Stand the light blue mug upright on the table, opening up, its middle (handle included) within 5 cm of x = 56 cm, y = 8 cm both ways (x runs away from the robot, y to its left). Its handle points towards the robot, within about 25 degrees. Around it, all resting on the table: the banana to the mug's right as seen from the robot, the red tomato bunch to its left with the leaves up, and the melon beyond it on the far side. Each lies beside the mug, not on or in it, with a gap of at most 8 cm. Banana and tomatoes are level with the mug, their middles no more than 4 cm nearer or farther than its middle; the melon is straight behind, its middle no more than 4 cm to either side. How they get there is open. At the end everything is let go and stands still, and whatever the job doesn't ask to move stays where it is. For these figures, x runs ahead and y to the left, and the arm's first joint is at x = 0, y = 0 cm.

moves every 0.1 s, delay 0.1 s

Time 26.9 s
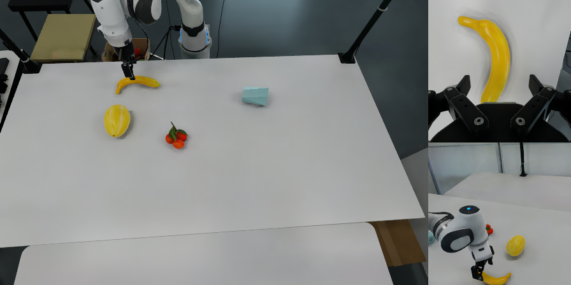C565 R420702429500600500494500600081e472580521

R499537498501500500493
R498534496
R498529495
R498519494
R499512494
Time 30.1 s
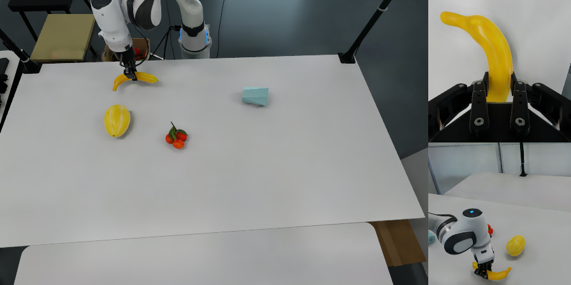C565 R420705428500600500493500600035e471581517

R501499503
R501503502
R501505502
R501504501
R500503499
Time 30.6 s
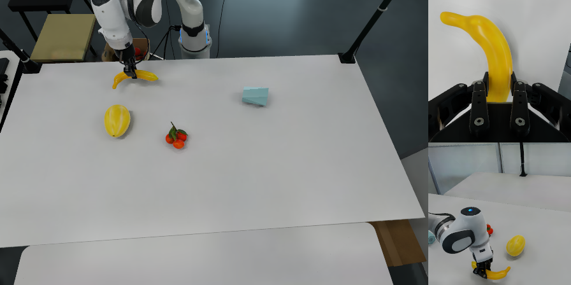C565 R420704429500600501494499600034e472581519

R499501498
R499501498
R499501498
R499501498
R499501498
R509501487499505500490
R519501476499510500490
R523501473500511500490
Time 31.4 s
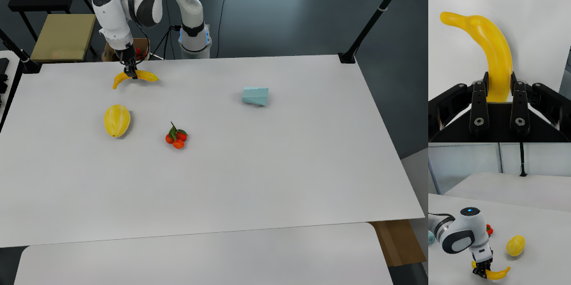C565 R421704428500600500496500600034e472581519

R528501466500513500490
R528501462500514499490
R529501458500516499490
R522502466500513498490
R524502465500513498490
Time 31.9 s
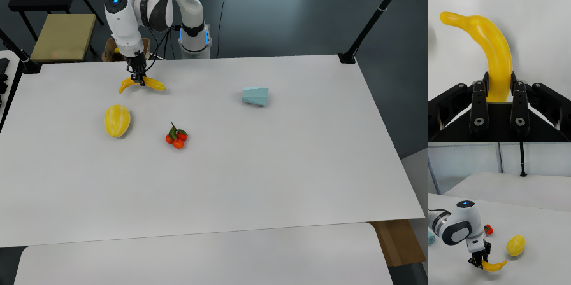C565 R432704418498600500512501599034e473581515

R526502463501515497490
R530501458501517497490
R525501465501513497490
R527503466501513497490
R527504467502514497490
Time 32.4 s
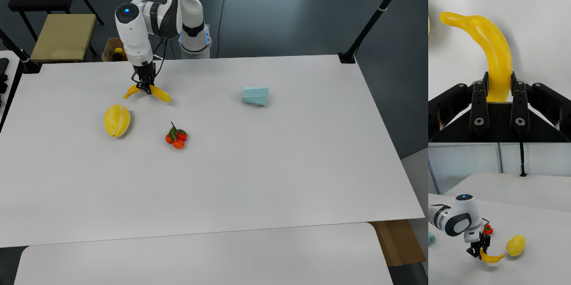C565 R441704407497600498528502596034e474582508

R528504467502514496490
R523504473502511496490
R518510479503508496490
R513515485503506496490
R511517488503505496490
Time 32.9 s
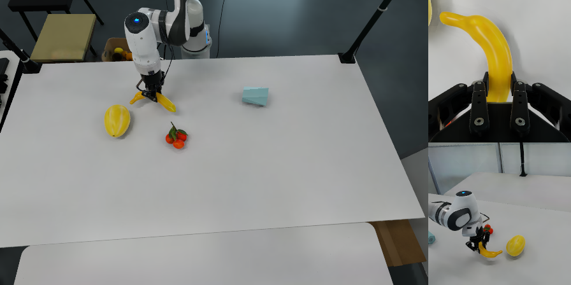C565 R448706398497600498540503591034e474584502

R510517488502504497490
R509514488501504497490
R508512489500503497490
R507511490500502497490
R506511491500501497490
